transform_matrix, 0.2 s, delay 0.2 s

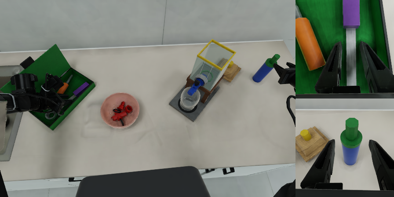R 486 -540 160, 93 0 -36, -1 -100 -1, 43. L 499 293 23, 45 -48 -75, -73 -68 -1, 26. Camera 98 -2 722, 47 -4 -88, -9 -100 0
right matrix: 0.359 -0.006 0.933 0.486 -0.014 -1.000 0.000 -0.540 0.933 -0.013 -0.359 0.160; gripper: 0.043
left matrix: 0.507 -0.734 0.452 0.499 -0.558 -0.679 -0.477 0.293 0.657 -0.010 -0.753 0.023; gripper: 0.026

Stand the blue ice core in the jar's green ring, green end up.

right matrix: 0.348 -0.005 0.937 0.487 -0.009 -1.000 -0.002 -0.541 0.937 -0.007 -0.348 0.162; gripper: 0.044
left matrix: 0.507 -0.734 0.451 0.499 -0.558 -0.679 -0.477 0.294 0.657 -0.010 -0.754 0.023
